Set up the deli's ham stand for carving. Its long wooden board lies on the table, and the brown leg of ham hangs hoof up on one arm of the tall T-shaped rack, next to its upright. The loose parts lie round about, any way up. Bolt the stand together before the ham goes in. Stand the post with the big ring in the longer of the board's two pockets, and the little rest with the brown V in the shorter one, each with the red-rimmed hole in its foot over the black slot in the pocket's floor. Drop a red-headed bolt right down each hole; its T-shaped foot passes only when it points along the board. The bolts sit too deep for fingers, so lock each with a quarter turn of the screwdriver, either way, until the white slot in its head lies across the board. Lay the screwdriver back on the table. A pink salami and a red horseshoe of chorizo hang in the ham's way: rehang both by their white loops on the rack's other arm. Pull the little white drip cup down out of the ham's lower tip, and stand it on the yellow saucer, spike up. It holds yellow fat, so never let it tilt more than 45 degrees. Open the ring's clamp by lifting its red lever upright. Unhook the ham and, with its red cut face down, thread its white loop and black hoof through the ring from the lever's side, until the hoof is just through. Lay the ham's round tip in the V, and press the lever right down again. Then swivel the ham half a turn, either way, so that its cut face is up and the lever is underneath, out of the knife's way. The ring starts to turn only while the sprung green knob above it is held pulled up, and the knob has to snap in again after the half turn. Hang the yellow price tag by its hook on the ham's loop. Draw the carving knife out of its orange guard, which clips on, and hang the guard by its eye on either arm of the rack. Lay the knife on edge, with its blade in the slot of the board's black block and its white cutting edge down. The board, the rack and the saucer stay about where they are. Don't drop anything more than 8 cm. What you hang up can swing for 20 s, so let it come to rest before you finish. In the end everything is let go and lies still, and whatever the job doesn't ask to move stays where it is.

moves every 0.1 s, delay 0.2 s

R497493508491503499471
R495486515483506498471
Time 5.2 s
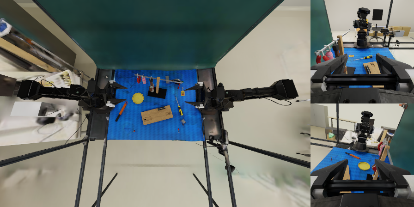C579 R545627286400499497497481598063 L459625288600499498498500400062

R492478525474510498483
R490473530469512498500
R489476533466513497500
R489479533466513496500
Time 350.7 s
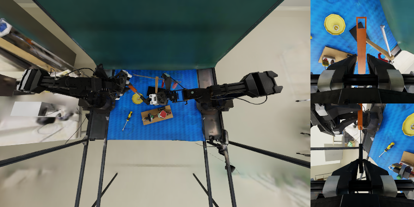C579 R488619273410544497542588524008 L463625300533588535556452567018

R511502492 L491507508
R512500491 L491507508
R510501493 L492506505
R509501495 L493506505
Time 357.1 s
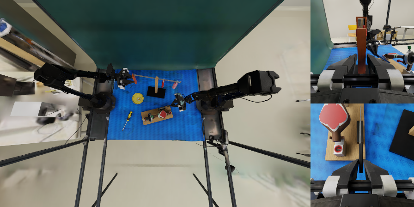C579 R537691283431570481474500597009 L464648321598489481481501402018

L507499503
L504499503
L502499503
L502499503
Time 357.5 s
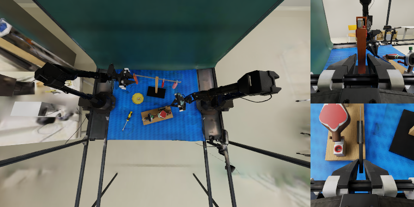C579 R537691283431570481474500597009 L466648321598489481481501402018

L502499503
L502499504
L501498503
hold
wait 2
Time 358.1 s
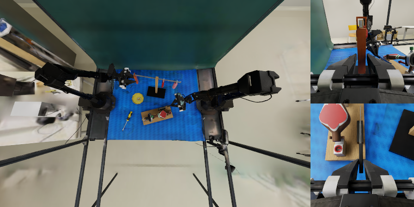C579 R537691283431570481474500597009 L467648322598489481482502402018

hold
L504503500
L508505499500500499490
L507506499
L505506499
L502503500
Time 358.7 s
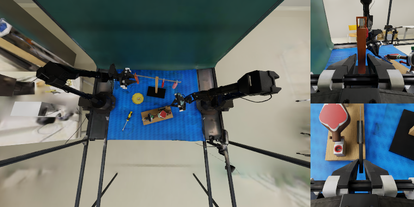C579 R537691283431570481474500597009 L469649322598489481481502402018

hold
hold
hold
L500499499500501499519
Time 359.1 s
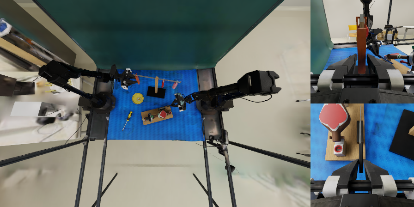C579 R537691283431570481474500597009 L469650322598489482482502402018

L500500499500501499519
L500500499500500500514
hold
hold
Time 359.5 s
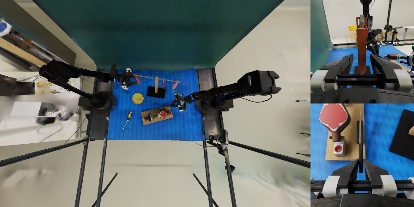C579 R537691283431570481474500597009 L469650322597488481481502402036

hold
hold
L492501501
L484501503
L479502505
